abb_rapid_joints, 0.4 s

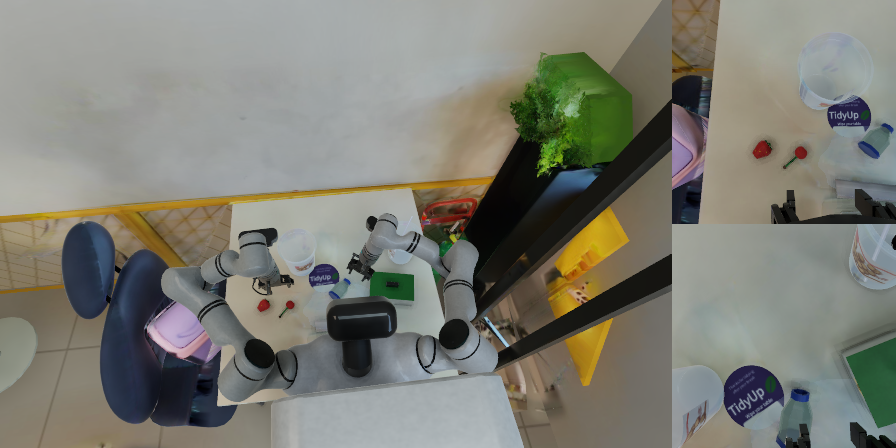R joints 64 95 -114 -85 -111 -95 275, 333 -51 140, 3 20 -98, -54 -82 -19, 46. L joints -63 -68 89 118 80 125 -266, 259 204 290, 15 1 -99, 3 -100 0, 64. Camera -148 41 1277, 52 -3 -85, -9 -100 -2
T_ROB_R: MoveAbsJ [64.3,95.2,-113.8,-84.6,-110.5,-94.9,274.8], vmax, fine, tool0;
T_ROB_R: g_MoveTo 46.1;
T_ROB_L: MoveAbsJ [-63.3,-67.5,89.1,118.2,80.4,125.1,-266.3], vmax, fine, tool0;
T_ROB_L: g_MoveTo 64.2;

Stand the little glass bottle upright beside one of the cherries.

T_ROB_R: MoveAbsJ [62.2,103.9,-115.4,-70.8,-114.5,-85.7,276.4], vmax, fine, tool0;
T_ROB_R: g_MoveTo 45.5;
